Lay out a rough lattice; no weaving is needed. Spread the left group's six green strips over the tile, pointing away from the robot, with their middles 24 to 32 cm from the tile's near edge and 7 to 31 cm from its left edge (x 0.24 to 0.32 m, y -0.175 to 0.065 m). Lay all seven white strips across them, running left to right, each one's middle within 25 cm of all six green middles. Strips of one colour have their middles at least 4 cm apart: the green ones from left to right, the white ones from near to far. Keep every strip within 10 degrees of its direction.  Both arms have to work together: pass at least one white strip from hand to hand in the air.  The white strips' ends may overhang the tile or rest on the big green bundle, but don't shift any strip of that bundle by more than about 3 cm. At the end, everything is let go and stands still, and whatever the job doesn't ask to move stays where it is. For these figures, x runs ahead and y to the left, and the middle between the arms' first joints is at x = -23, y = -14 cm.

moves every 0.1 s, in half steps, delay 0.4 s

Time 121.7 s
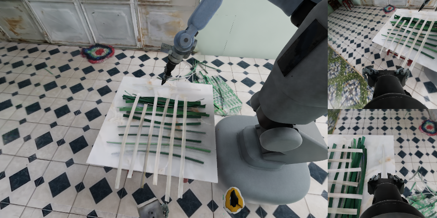C553 R498669428465594505513500599030e577539466 L479644260464586535588519544103e590550214

R500536500
R500538498
R502528500
R502518500e499518504
R500508500e503512505
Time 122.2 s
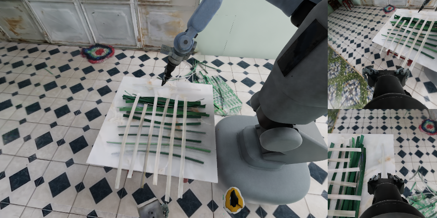C553 R498672428465594505513500599030e576541466 L479644260464586535588519544103e590550214

hold
R500502500500500500471
R500502500500500500471
R502502500500500500480
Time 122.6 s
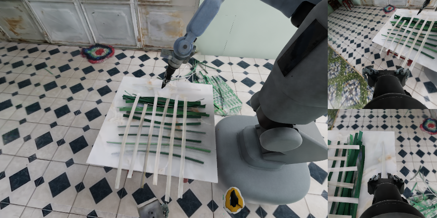C553 R498677428465594505513500599030e575544465 L479644260464586535588519544103e590550214

R502502500500500500485
R502500500500500500485
R502500500500500500485
R500492500
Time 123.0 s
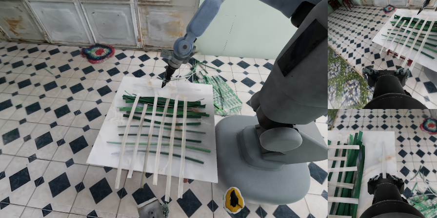C553 R498677428465594505513500599016e575545465 L479644260464586535588519544103e590550214

R500484498
R500466498
R498454498
R494460497
R494472497
R496484497
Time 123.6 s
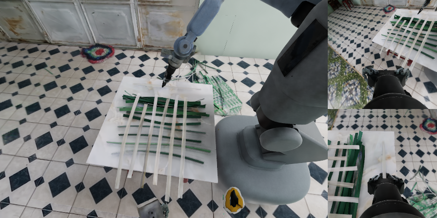C553 R499676428466594505513499599016e575544466 L479644260464586535588519544103e590550214

R496490497
R496494497e505504505
R496494497e505504505
hold
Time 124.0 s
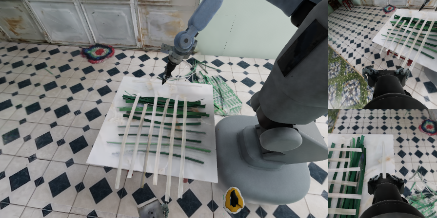C553 R499670428465594505513499599016e578541467 L479644260464586535588519544103e590550214

hold
hold
R500488500
R500476500
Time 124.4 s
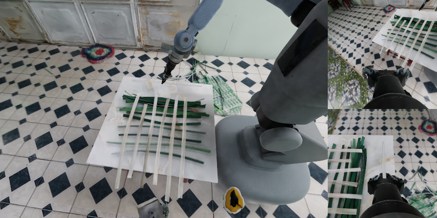C553 R499669428465594505513500599016e578541468 L479644260464586535588519544103e590550214

R499456492500496502490
R503446484500492502490
R514462454500480500490
R523482429500470498490
R535496403501460496490e489504492
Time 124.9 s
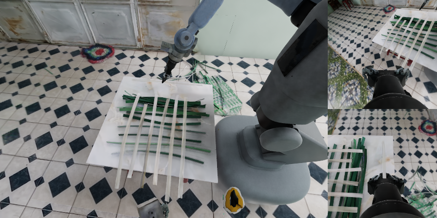C553 R499666428465594505513499599016e579540468 L479644260464586535588519544103e590550214

R539496395500454498490e484506489
R546502386500452498490
R548502385501452496490
R547500384501452496490
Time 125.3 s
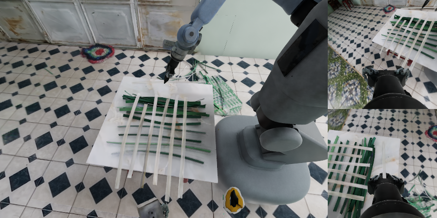C553 R502660418466594500496499600016e580536468 L479644260464586535588519544103e590550214

R544500388502452498490
R545502390503452496490
R545502390501452496490
R543500392500452498490e453474429
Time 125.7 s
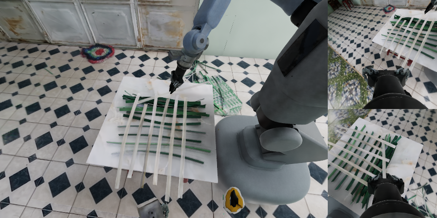C553 R511660396469595490463498593016e575536463 L479644260464586535588519544103e590550214

R545500392501452496490e452468416
R542498398502452498490
R538500401504454499490
R539498395502454498490
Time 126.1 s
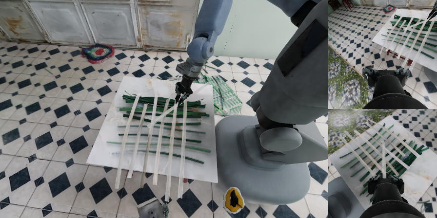C553 R519660374476595481434498575016e566534453 L479644260464586535588519544103e590550214

R537498395500454498490e466482403
R533500406500460498490e472482406
R524500419502464500490
R517516438502472500490
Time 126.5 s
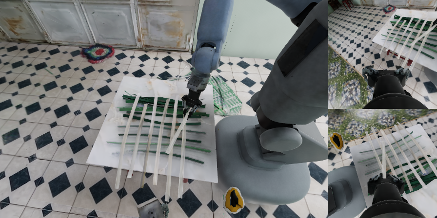C553 R529660353485596476412498547016e557530436 L479644260464586535588519544103e590550214

R513530449500478498490
R506542475500490498490
R499544494
R498534502
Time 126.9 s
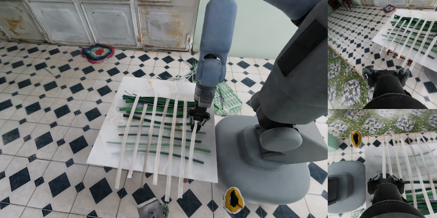C553 R536661335494596474402499520016e552528420 L479644260464586535588519544103e590550214

R498522500
R496510499
R498504502
R498502500500500500514
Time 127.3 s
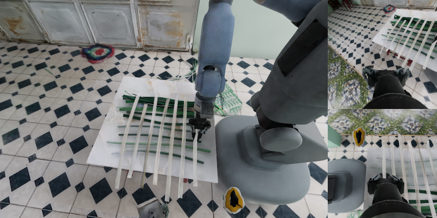C553 R537668330496596474401500514016e549533414 L479644260464586535588519544103e590550214

R498502500500500500511
R498502500500500500509
hold
hold
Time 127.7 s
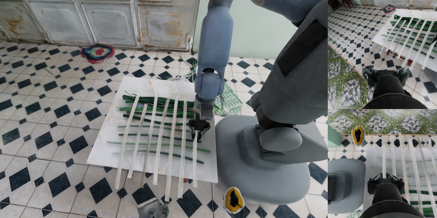C553 R537670330496597474401500514017e548535413 L479644260464586535588519544103e590550214

hold
hold
hold
hold
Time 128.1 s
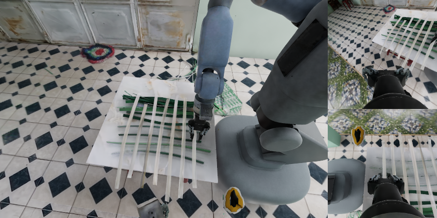C553 R537670330496597474401500514026e548534413 L479644260464586535588519544103e590550214

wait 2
R500486500
R500474500
R498456512
R499444526
R501446563
R507454590
R509460613
R510456615
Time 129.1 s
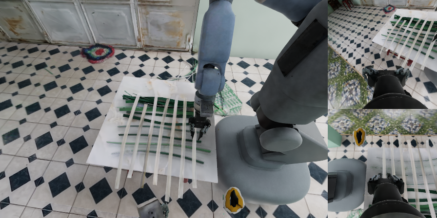C553 R537665332497597474401500514026e550530416 L479644260464586535588519544103e590550214

R508460619500510502540
R506466619498518502540
R507474621496526501540e583458581
R505478623496532501540e590464577
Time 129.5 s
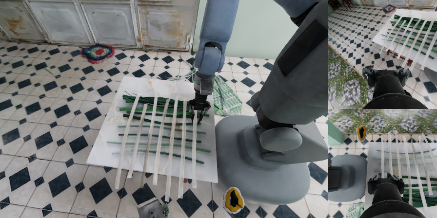C553 R537656351497596474401500513026e559521431 L479644260464586535588519544103e590550214

R502480626497534504537
R501480624495534503525
R501480620493534503511
R500480618493534503500
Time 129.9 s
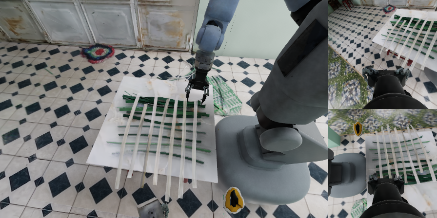C553 R538650375492596473404500528072e575513450 L479644260464586535588519544103e590550214

R500480604496530501500e590492540
R500482591496526501500e575486523
R495484574497520504500
R495488562498518502500
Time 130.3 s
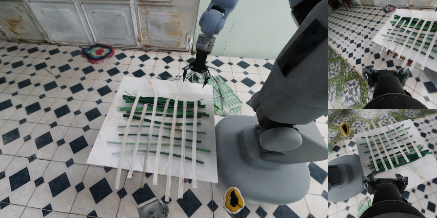C553 R538646400483595472413499550103e595511466 L479644260464586535588519544103e590550214

R495490540498512502500
R495494528500508502500e511486494
R498496512e500484490
R497496506
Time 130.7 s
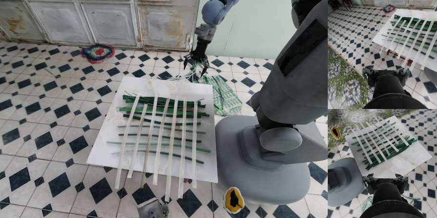C553 R539643417478594473423500564103e609510472 L479644260464586535588519544103e590550214

hold
hold
hold
hold
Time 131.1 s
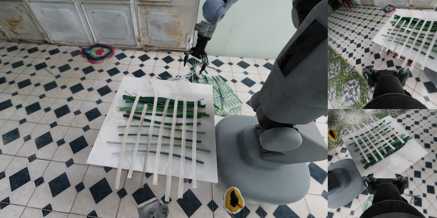C553 R539643422477594474426500567103e612509472 L479644260464586535588519544103e590550214

hold
hold
hold
hold
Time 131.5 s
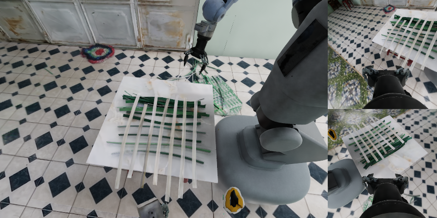C553 R539643422476594474426500567103e612509472 L479644260464586535588519544103e590550214

hold
hold
hold
hold
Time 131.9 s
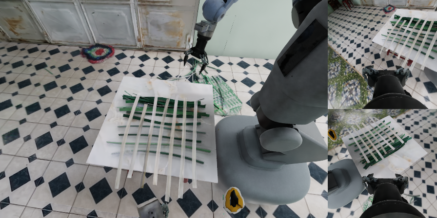C553 R538642422476594474426500567103e612509472 L479644260464586535588519544103e590550214

hold
hold
hold
hold
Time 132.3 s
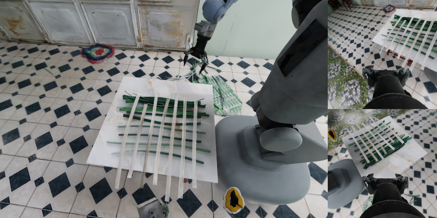C553 R538642422476594474426500567103e612509472 L479644260464586535588519544103e590550214

done
